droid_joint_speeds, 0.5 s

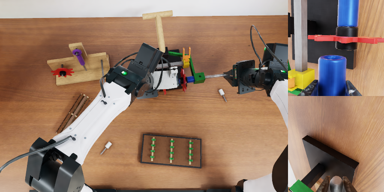R joints -10 96 67 -32 -28 74, 404 -237 129, 49 40 -77, -81 -10 -57, 10. L joints -31 97 81 -43 -2 54, 366 28 170, 44 -25 -86, -90 -13 -42, 22. Camera 25 41 881, 37 2 -93, 0 -100 -2

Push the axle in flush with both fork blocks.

[0.00, 0.00, 0.00, 0.00, 0.00, 0.00, 1.00, -0.01, 0.00, -0.01, 0.01, -0.01, -0.01, 0.88]
